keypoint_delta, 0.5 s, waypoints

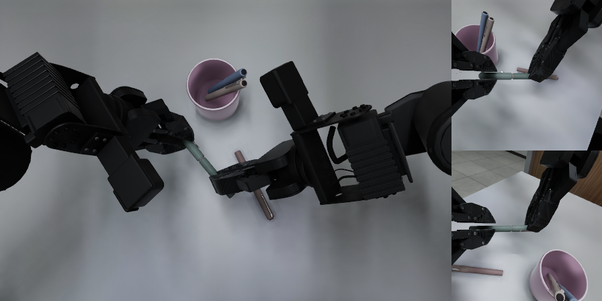R -27 591 37, -70 71 -9, 59 64 49, 12. L -94 588 102, 43 90 0, -72 34 -60, 16. Camera 702, -4 99 14, 100 4 0

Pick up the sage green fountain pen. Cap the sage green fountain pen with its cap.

R492500510508507505493492494 L509499488513495510490505491
